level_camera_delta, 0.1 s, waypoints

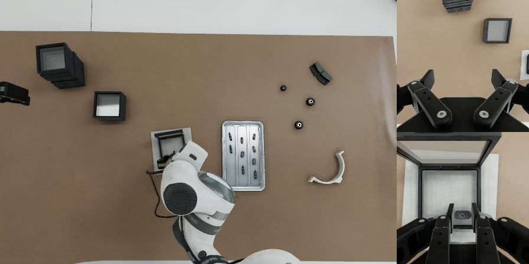R -42 859 56, -6 94 34, 99 0 17, 26. L -414 571 155, 1 100 3, 100 -1 0, 88. Camera 886, 3 99 15, 100 -3 0

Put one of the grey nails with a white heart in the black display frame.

R502497499499500500501
